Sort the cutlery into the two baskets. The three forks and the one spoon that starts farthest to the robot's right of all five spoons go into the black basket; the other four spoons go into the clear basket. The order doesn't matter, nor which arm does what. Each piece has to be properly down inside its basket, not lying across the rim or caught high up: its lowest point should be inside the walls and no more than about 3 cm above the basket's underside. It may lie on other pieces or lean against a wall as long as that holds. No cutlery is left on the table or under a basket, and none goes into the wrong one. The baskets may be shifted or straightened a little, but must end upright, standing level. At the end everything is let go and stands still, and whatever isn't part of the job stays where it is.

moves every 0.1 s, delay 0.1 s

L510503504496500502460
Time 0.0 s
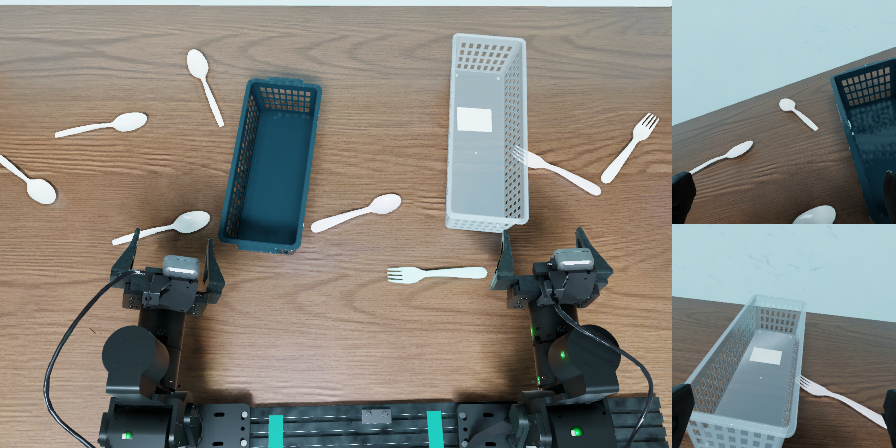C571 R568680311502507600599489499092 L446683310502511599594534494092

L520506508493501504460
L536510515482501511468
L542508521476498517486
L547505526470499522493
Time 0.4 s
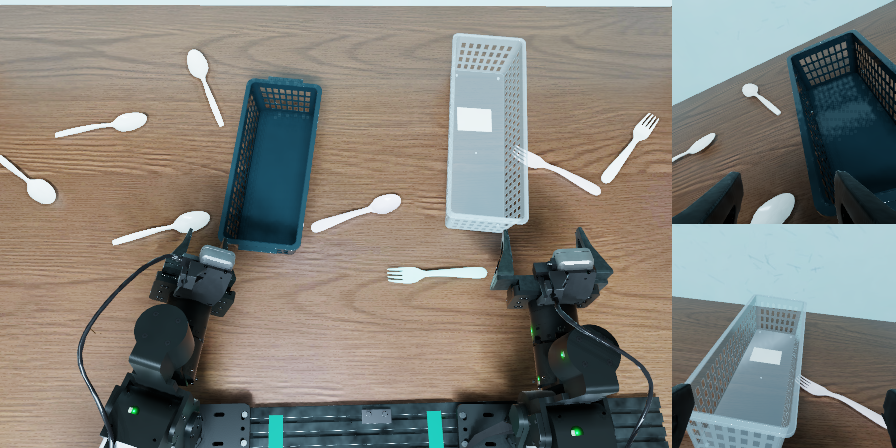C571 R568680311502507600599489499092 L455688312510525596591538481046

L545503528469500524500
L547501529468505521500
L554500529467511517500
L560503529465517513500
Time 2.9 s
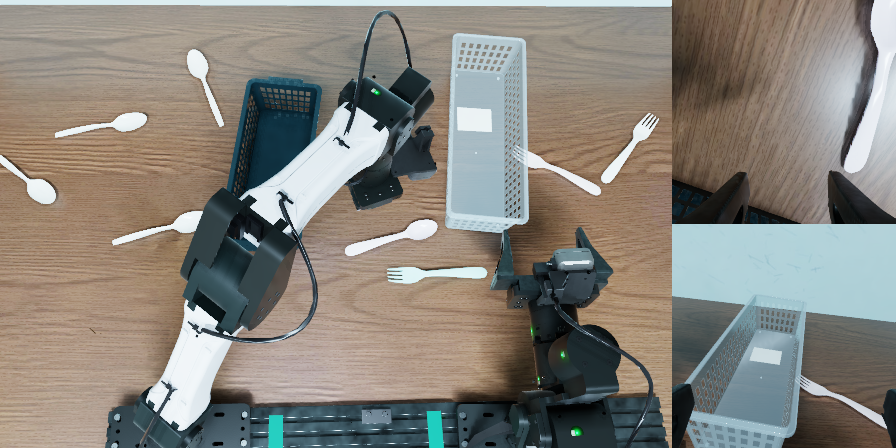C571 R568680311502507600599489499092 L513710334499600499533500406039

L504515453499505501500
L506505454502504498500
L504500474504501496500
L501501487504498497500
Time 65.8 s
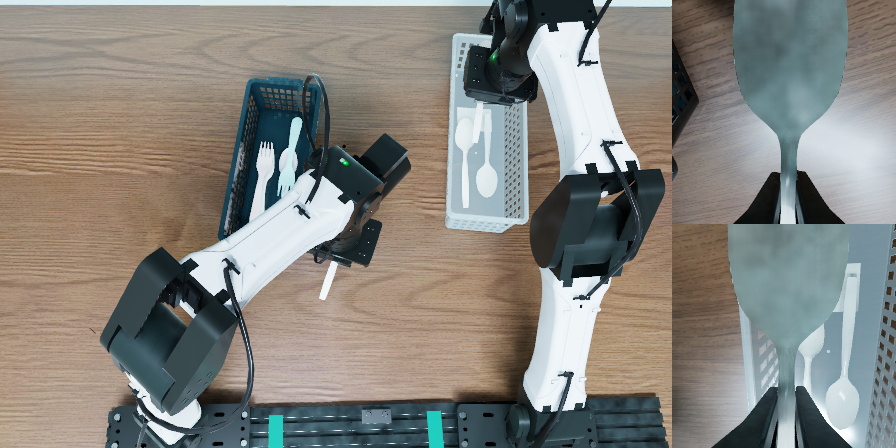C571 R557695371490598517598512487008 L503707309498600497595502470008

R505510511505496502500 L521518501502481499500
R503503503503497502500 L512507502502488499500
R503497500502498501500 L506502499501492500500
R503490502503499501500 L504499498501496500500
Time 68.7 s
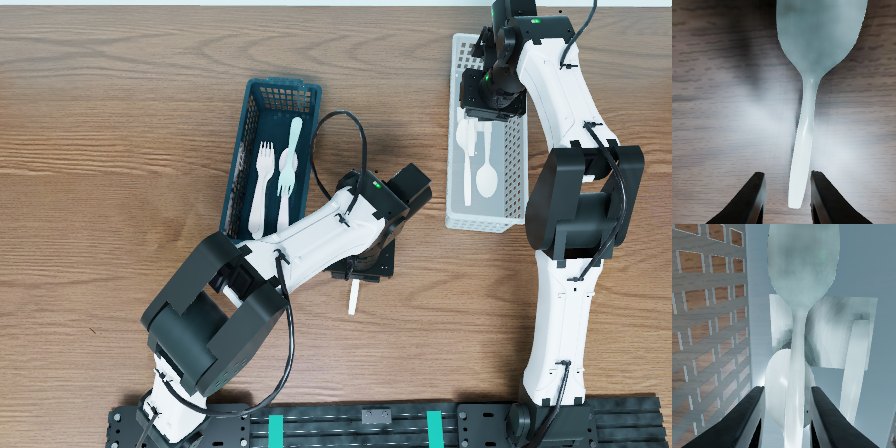C571 R558716375487598512599514491022 L507719305494600493599506490023

R497421500516501500500 L454439513505500494500
R494428495510501500500 L442451513504501495500
R476459473498501499500 L433464508503503497500
R460482459491501498500 L428474503501505499500
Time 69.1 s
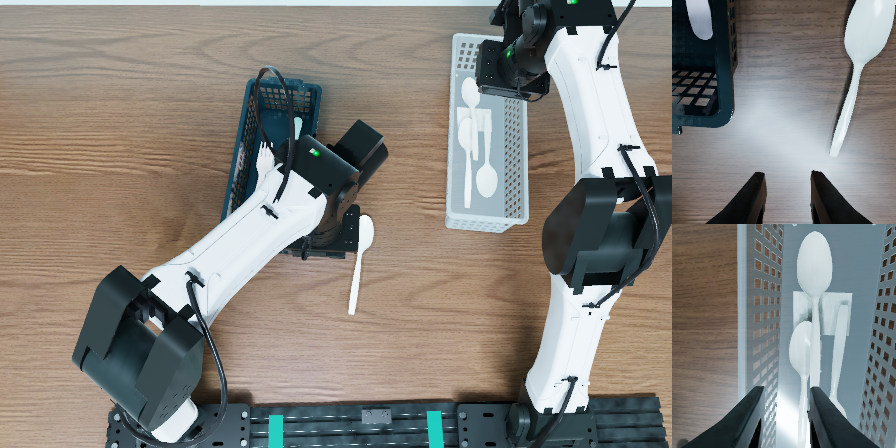C571 R559690372486596526598516493022 L492697309499600498600501495023

R445495445487500496516 L426482502501506499516
R441501438486500495516 L426485502501506499516
R446509437487502493508 L425488500501507499508
R450514437487504491500 L425490500501508500500
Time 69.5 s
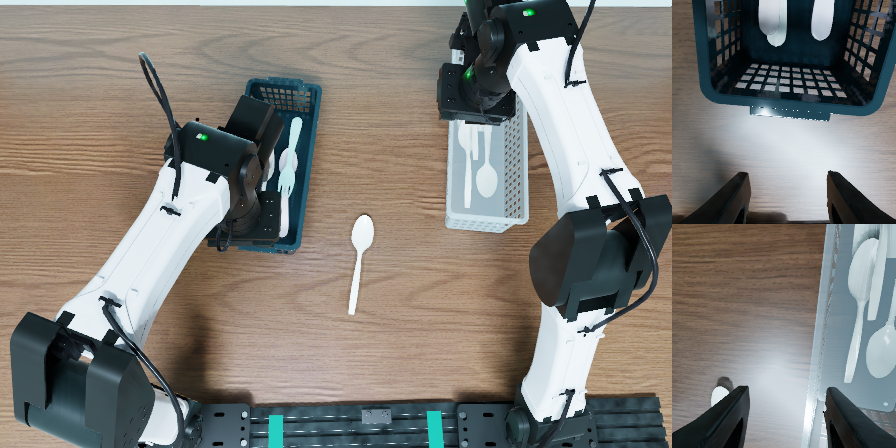C571 R541686354487598513599514495037 L467692311500600498600500498038

R452519437490505491500 L425493499501509500500
R453523437492506491500 L425495499501509500500
R457529441495506491500 L429497498501510500500
R460533446497506492500 L434498498501510501500
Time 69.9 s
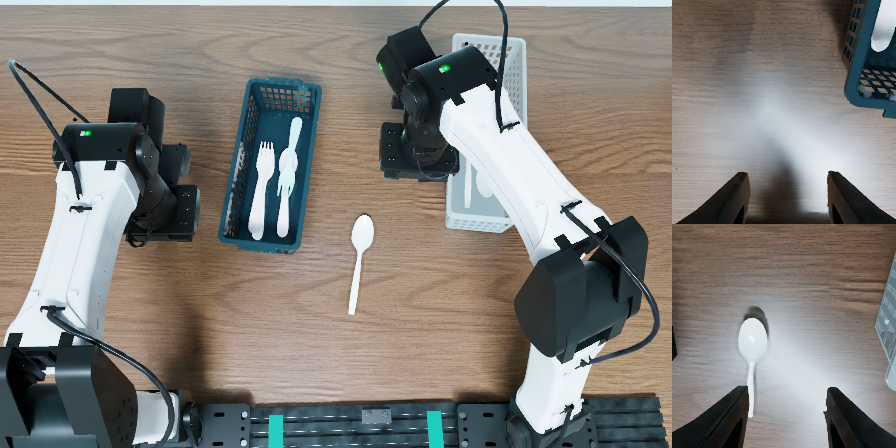C571 R523691332493600502600507496038 L441691312501600498600499499039

R470537455497506492500 L446499499500510501500
R479539464498506493500 L454499501500509501500
R490534478499506494500 L466498504500508501500
R497529485499505495500 L474497504501506501500
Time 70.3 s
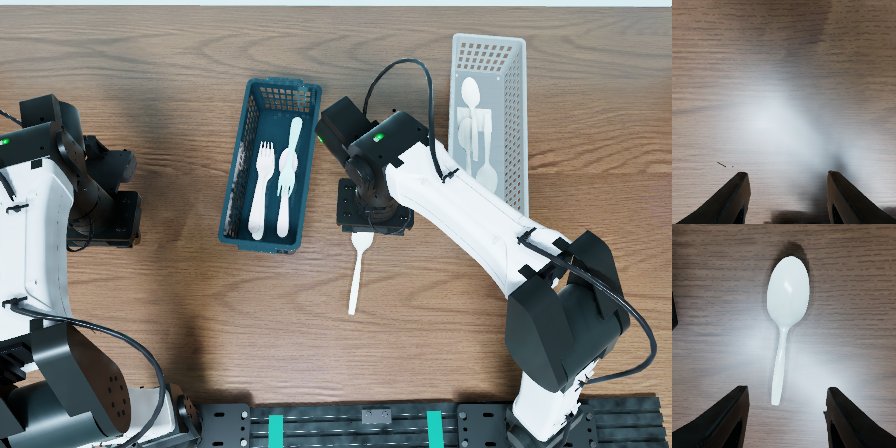C571 R511702318497600499600503494038 L424691311502600497600498495039

R501518493500504495500 L484496504501505501500
R502511495500502495500 L489496504501504501500
R501507497501501496500 L492496504502503501500
R501507498501501496500 L493496504
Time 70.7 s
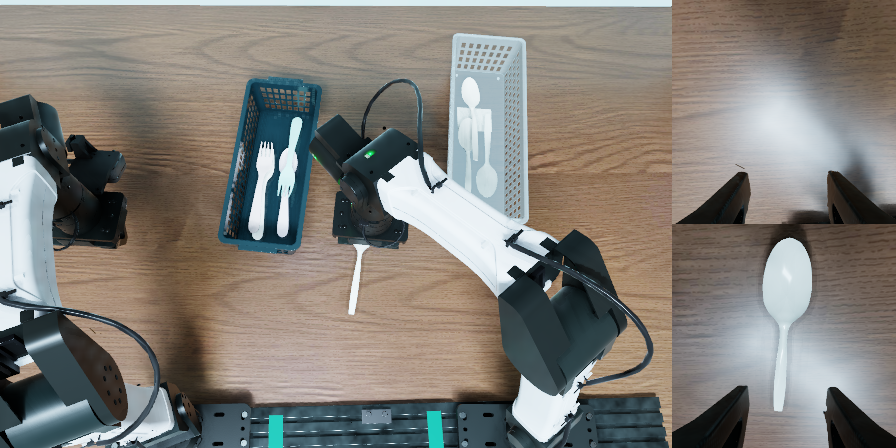C571 R511706316498600498600502491038 L420692311502600497600498491039

R501507498501500496500 L493496504
R501506498501500496500 L493496504
R501506498500500497500 L495497503
R501505499 L497499502
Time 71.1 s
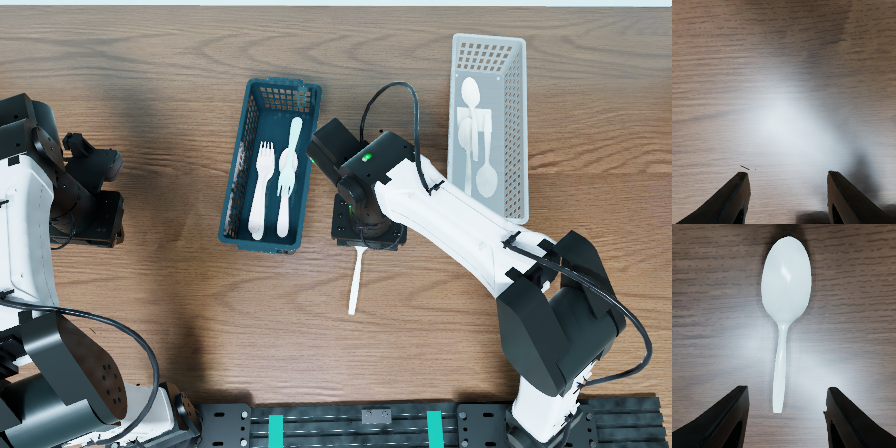C571 R511706315499600499600501491038 L419691312502600498600498490039

R501505500 L498500501
R500505499
R500504499
R500504499
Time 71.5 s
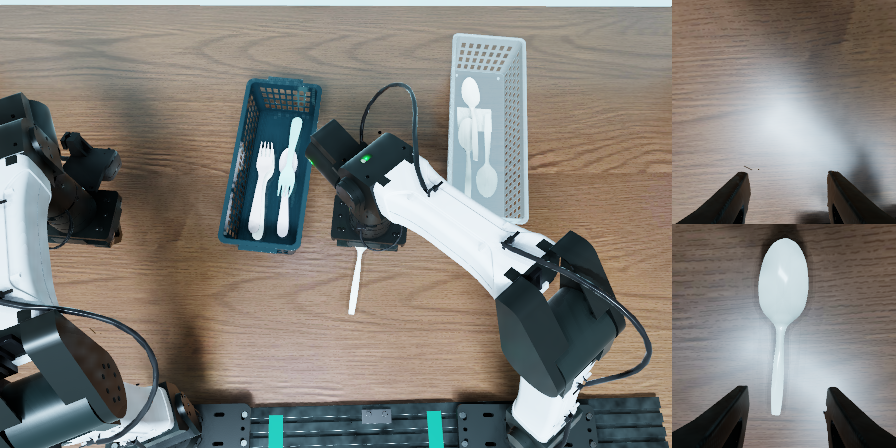C571 R511706315500600500600500490038 L419691312501600499599499490039

R500504499
R500504499
R500503499
hold
hold
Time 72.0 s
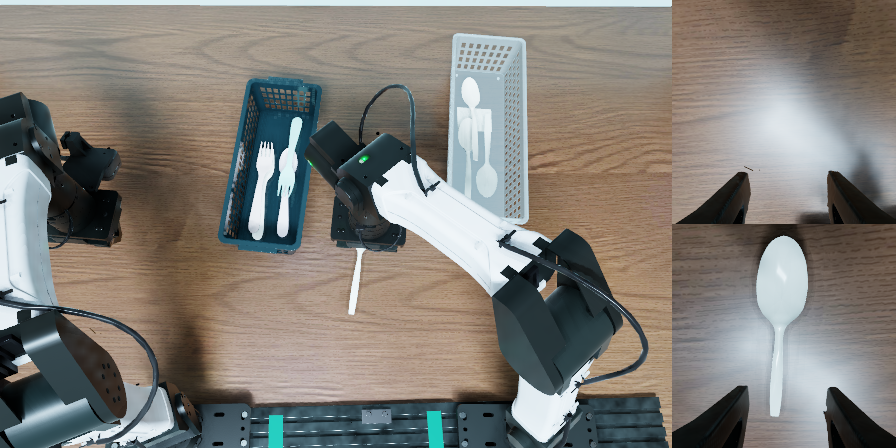C571 R511707315501600499600499490038 L419691312501600499599499490039

hold
R498514491500501500500
R495528482500502500500
R496538478499503499500
R497539482499504499500
R500533491499504499500
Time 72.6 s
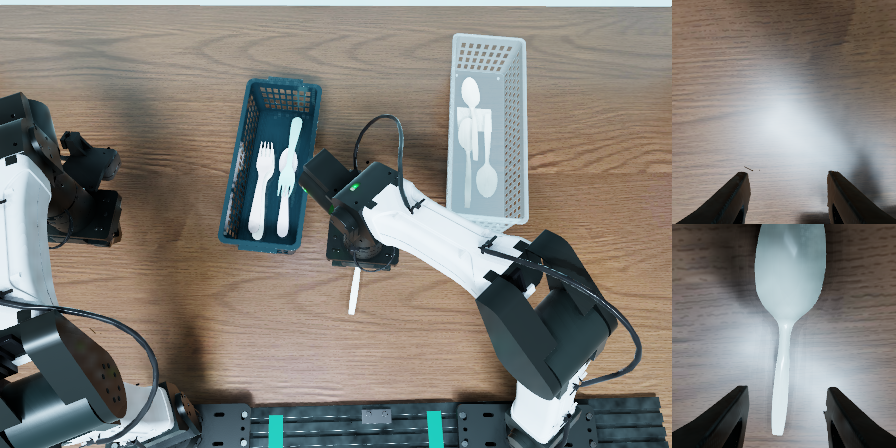C571 R509718310500600500600500490038 L419691312501600499599499490039

R503527495499503499500
R502517499
R501511500
R500505500
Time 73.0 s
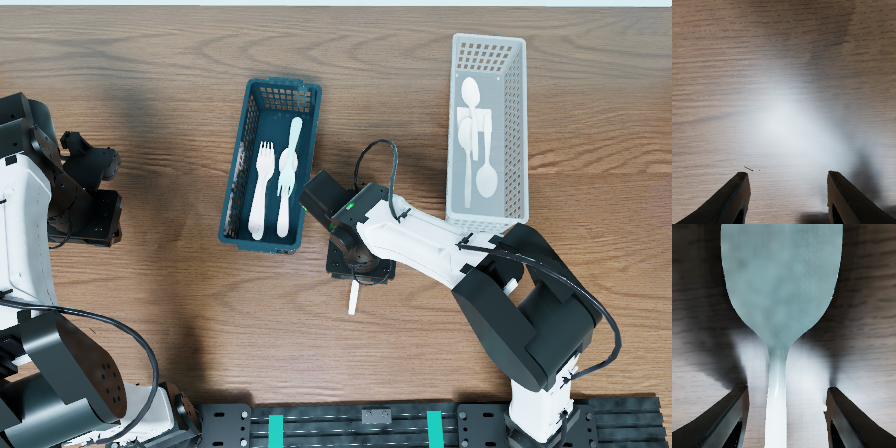C571 R509726309501600499599499488038 L419691312501600499599499490039

R501505500
R501505499
R501505499
R501505499
R501505499
R502505499499501499467
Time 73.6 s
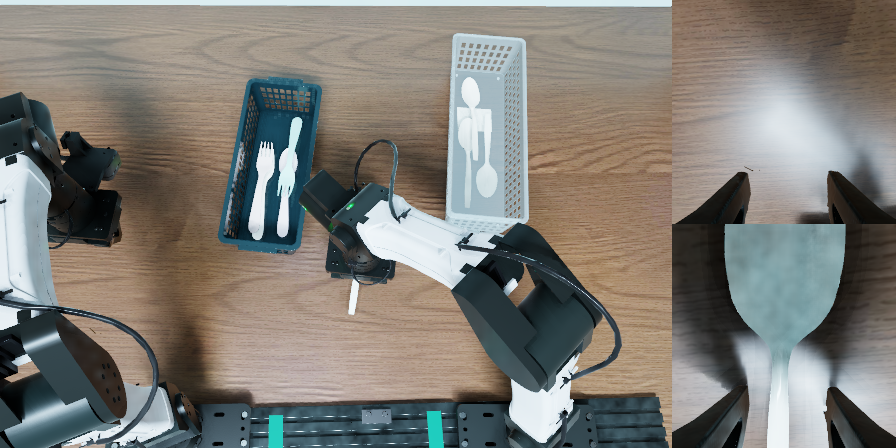C571 R509726309501600500599499488038 L419691312501600499599499490039

R502505499499501499467
R503505498499501499488
R503505498
R503505498
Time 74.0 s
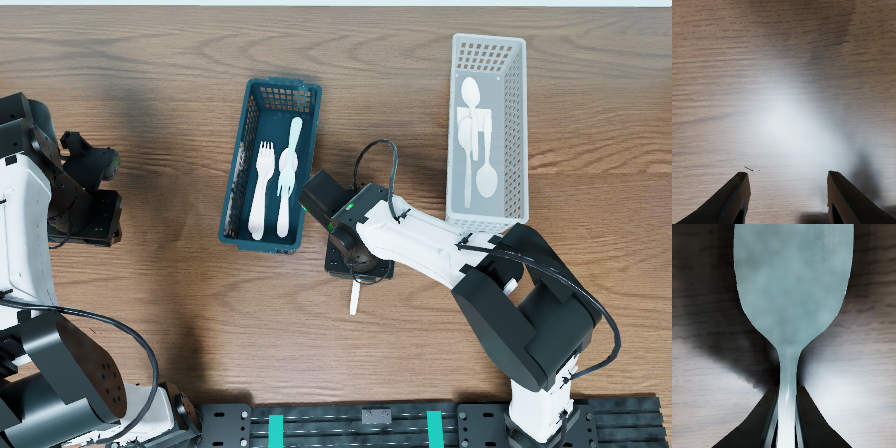C571 R509726309500600500599500487008 L419691312501600499599499490039

R503505498
R502492499
R501480501
R511460515501500499500
R517441532504500501500
R526431554509499503500
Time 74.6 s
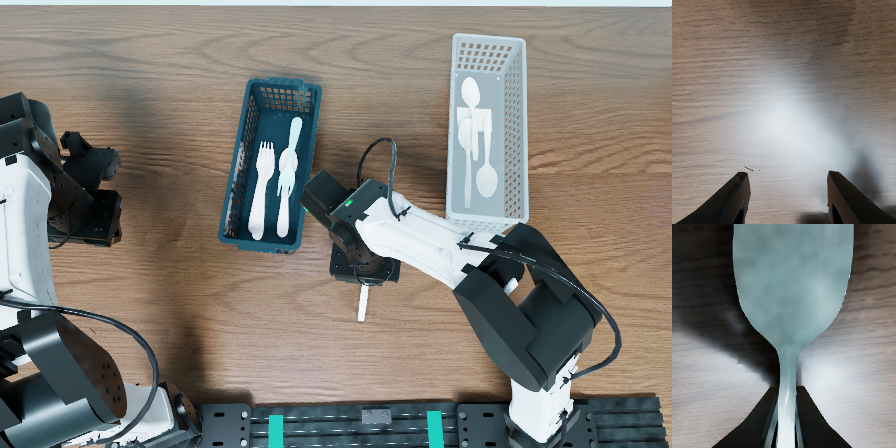C571 R513723307507600494599493487008 L419691312501600499599499490039

R536429566513498503500
R544435570514496502500
R549441569514494500500
R553447569513493498500
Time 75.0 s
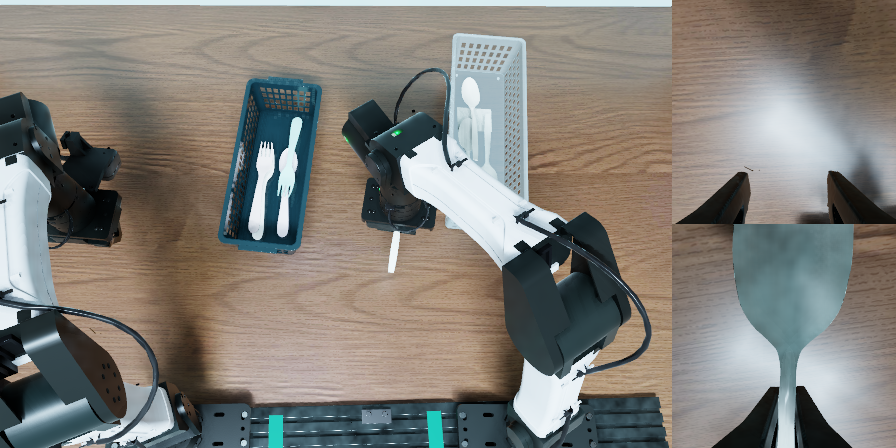C571 R524709322507600497598493483008 L419691312501600499599499490039

R555454568512493497500
R558465567510493495500
R561472565508493494500
R560478564507493495500
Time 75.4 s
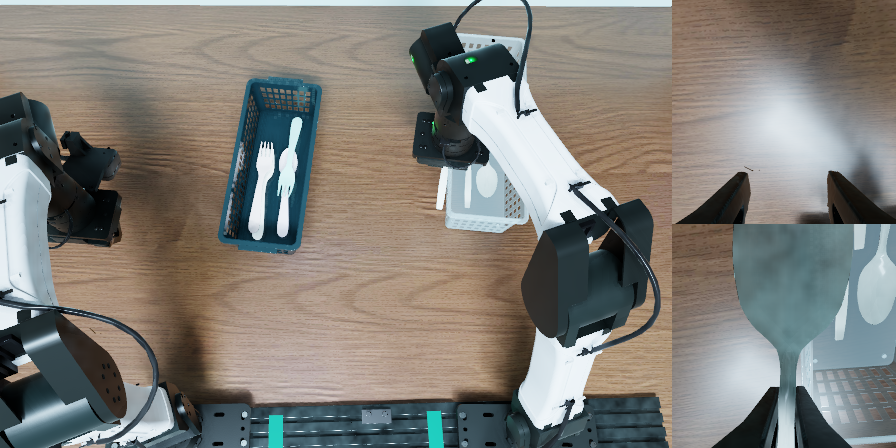C571 R544696346510599508598492484008 L419691312501600499599499490039

R560483563508493495500
R551495553507493496500
R543504542505494496500
R527508526503494497500
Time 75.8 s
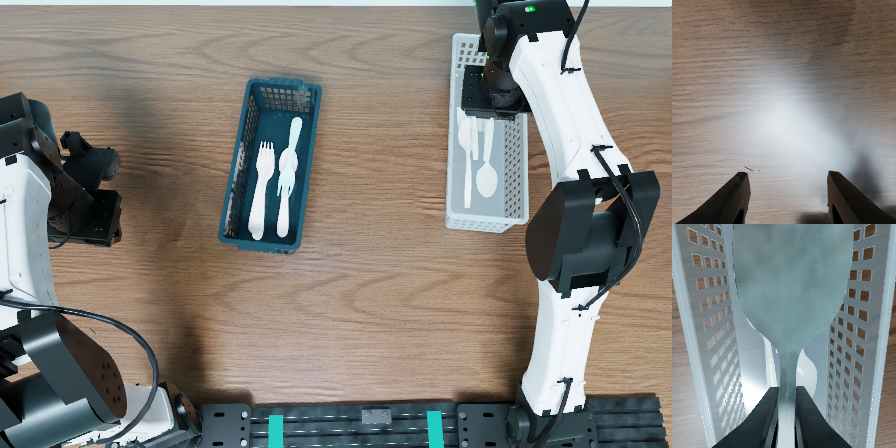C571 R562696364513598512598488485008 L419691312501600499599499490039

R516508517504495498500
R509498511505497499500
R508494504503498499500
R508490502
